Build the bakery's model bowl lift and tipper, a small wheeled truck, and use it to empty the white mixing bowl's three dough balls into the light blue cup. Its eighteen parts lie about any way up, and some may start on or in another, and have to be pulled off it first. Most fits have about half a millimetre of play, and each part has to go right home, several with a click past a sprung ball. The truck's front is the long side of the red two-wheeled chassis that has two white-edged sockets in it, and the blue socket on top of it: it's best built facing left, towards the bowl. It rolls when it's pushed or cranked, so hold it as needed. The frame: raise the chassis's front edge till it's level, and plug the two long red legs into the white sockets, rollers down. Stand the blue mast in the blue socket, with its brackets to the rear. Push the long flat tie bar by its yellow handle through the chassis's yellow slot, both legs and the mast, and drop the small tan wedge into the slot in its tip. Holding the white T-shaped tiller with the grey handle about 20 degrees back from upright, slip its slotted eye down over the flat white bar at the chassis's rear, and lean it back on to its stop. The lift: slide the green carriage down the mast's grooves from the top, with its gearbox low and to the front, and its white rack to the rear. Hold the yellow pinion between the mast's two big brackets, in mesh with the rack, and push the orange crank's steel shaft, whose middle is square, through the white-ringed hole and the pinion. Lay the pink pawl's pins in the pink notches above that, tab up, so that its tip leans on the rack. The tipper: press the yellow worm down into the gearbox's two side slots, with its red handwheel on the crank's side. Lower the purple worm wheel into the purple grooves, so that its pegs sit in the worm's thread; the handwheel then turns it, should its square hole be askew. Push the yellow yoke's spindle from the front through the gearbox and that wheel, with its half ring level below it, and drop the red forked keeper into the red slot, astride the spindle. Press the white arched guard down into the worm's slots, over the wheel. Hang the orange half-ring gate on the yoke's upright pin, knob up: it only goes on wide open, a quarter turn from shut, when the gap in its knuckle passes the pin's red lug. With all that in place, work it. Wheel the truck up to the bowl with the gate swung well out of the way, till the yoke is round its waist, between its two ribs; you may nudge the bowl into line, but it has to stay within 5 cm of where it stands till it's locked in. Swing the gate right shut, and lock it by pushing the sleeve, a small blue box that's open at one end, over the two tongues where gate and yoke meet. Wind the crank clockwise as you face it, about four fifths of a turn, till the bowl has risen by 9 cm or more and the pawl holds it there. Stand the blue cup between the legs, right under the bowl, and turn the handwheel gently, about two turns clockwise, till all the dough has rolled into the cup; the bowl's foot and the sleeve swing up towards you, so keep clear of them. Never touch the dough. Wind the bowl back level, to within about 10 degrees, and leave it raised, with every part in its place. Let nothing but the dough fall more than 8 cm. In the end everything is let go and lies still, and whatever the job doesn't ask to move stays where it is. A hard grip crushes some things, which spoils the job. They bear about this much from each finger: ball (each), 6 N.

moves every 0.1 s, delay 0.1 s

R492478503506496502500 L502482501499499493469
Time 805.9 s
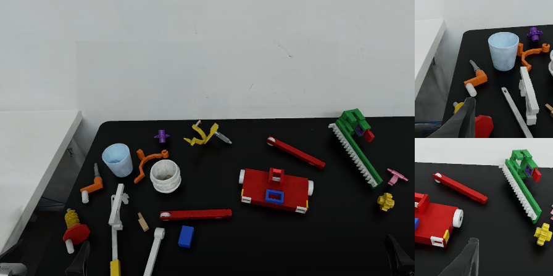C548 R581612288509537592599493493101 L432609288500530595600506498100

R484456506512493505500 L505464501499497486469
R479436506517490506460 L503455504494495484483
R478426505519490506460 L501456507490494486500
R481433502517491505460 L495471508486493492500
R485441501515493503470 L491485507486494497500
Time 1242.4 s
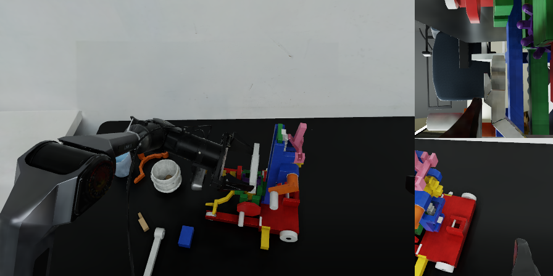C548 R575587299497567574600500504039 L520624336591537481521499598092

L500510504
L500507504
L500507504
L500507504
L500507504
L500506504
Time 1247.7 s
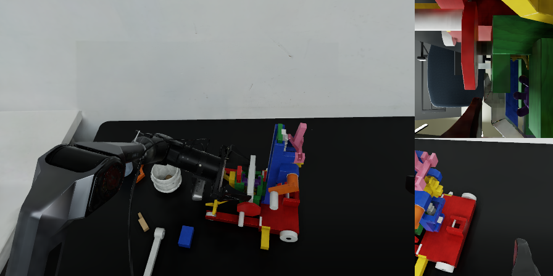C548 R575587299497567574600500504039 L520636337591538483518501598092

L494535495497500508490
L494535495497500508490
L494534495498500508490
L494534496498499508490
L494534495497499508490
L495530496498500507490
L495527496498500506490
L496524497498500505490
L497520497499500505490
L497517498499500504490
L497515499500500504490
L498512499500500503490
L499509499
L499506500500500502490
L500502500501501501490
L500503500
L500503500
L500503500
L500503500
L500503500
L500503500
L500503500
L500503500
L500503500
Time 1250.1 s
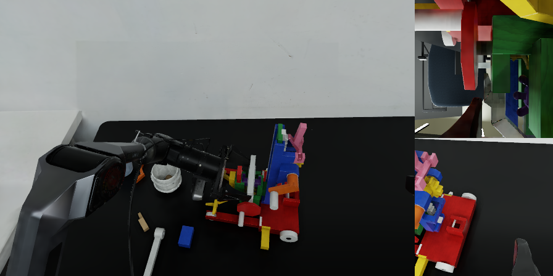C548 R575587299497567574600500504039 L520636337591538483518501598092

L500503500
L499503500
L500500499500500500514
L502497499500501499505
L501497499
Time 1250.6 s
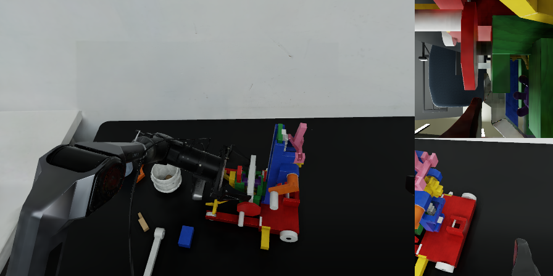C548 R575587299497567574600500504039 L520636337591538482519501598094

L502494499
R485500504496496502500 L494491501
R470500509493491505500 L487489502
R469500509492491506500 L485487502
R468501510491492505495 L482485502
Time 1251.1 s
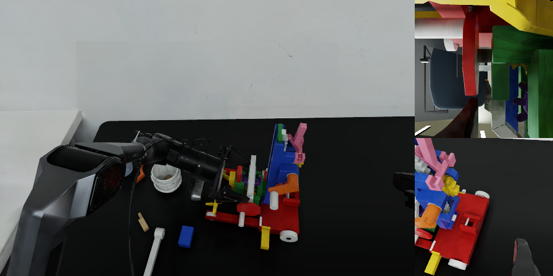C548 R569587301490570571599504510039 L518637338590539482519501598096

R463502511491492505495 L481482501
R459503512490492505500 L481480500
R460504514491493504500 L476471500505502499500
R461505514492493503500 L470465502509503500500
R461506514492493502500 L466460503512503501500
